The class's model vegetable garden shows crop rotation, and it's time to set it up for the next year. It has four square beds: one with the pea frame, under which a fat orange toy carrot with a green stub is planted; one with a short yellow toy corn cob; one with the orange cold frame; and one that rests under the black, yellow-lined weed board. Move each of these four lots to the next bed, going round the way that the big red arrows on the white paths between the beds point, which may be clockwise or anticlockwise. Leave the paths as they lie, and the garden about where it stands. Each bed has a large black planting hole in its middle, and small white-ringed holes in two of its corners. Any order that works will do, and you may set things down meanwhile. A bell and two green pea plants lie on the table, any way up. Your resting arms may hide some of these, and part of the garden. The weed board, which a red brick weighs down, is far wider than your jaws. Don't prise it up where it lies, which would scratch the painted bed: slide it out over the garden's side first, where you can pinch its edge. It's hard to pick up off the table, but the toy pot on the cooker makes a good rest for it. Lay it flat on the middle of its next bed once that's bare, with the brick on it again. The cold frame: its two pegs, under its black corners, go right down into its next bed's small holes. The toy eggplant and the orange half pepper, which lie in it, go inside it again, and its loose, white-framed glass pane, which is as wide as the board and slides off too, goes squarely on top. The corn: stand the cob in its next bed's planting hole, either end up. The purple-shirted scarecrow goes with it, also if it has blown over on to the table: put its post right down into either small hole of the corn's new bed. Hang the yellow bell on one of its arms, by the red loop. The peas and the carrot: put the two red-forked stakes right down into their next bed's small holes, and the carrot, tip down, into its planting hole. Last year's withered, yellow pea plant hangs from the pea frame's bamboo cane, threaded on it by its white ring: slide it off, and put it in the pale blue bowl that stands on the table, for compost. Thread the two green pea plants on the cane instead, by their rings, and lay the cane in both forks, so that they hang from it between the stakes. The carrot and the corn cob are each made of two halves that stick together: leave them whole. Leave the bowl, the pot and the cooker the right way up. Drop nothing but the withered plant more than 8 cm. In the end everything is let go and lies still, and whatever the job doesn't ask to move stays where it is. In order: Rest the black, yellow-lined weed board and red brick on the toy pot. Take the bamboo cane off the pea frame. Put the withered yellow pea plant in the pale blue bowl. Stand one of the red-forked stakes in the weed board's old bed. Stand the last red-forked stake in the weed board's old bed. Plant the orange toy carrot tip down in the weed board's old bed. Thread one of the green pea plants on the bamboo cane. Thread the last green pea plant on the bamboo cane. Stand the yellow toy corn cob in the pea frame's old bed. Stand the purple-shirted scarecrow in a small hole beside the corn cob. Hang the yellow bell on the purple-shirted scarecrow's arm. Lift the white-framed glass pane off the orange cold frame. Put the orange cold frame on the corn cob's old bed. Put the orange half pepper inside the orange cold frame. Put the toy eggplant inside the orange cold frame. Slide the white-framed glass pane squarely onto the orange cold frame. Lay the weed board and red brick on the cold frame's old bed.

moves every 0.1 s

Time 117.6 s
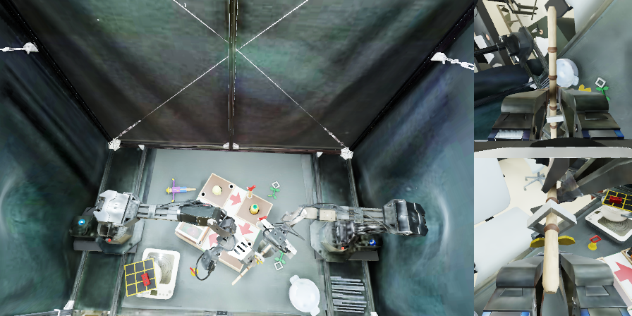C564 R520748277437549439569499428004 L516733271550570448548428449006

hold
hold
hold
hold
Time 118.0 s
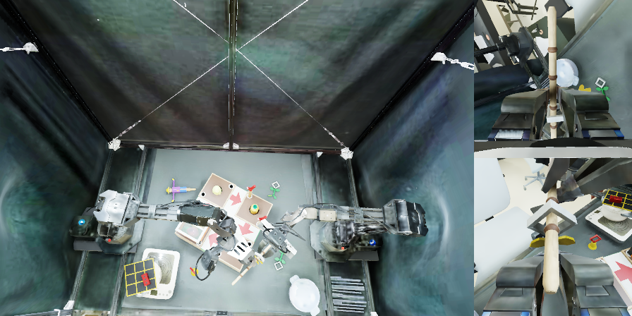C564 R520748277437549440569499427004 L516733271549570448548428449006

hold
R504496506
R509493510
R513493517
R515496521
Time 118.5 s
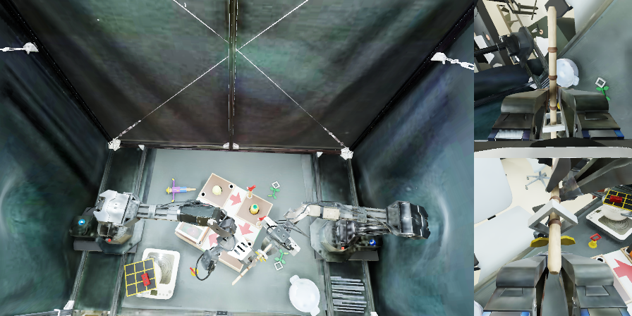C564 R523745279438549439570499428004 L516733271550570448547428449006

R517499522
R519502520
R519504520
R519504520
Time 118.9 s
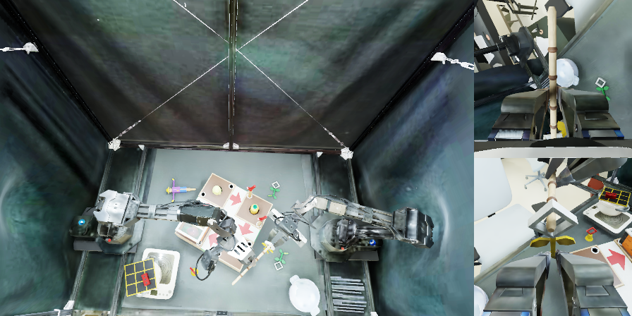C564 R530745286437549440569499428004 L516733271550570448547428449006

R523504524
R528503528
R533508526492503491497
R537513521485504483497
